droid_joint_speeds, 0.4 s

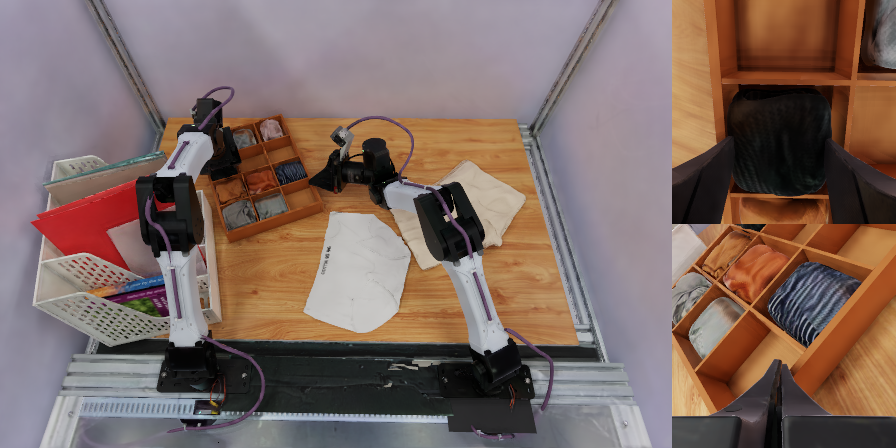R joints 27 144 99 31 -47 17, 492 88 66, 25 95 -17, 84 -30 -46, 0. L joints 2 132 111 -37 -12 -17, 546 347 53, 51 22 -83, 38 -92 0, 58. Camera -173 6 958, 51 2 -86, 2 -100 -1

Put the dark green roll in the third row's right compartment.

[0.00, 0.00, 0.00, 0.00, 0.00, 0.00, 1.00, 0.00, -0.22, 0.03, -0.01, 0.00, 0.00, 0.45]
